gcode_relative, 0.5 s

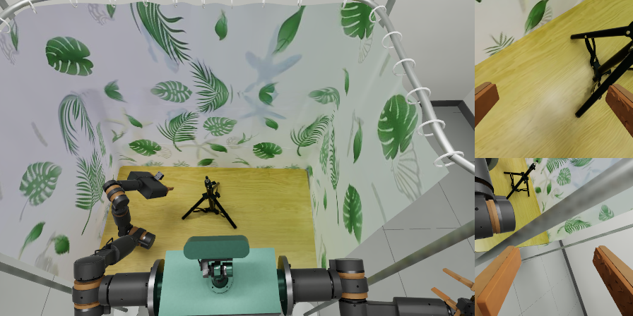R -41 -527 612, 76 48 -43, 61 -31 73, 48. L 452 260 240, 46 -47 -75, -68 -74 5, 72. Camera -158 -48 1303, 57 -1 -82, -2 -100 0

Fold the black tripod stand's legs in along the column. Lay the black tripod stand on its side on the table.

T1 G91 G1 X-24.8 Y113.7 Z4.1 A7.3 B-1.3 C-18.8 S45.9
T2 G91 G1 X-27.0 Y-70.3 Z30.8 A-14.0 B-12.4 C-18.5 S72.0
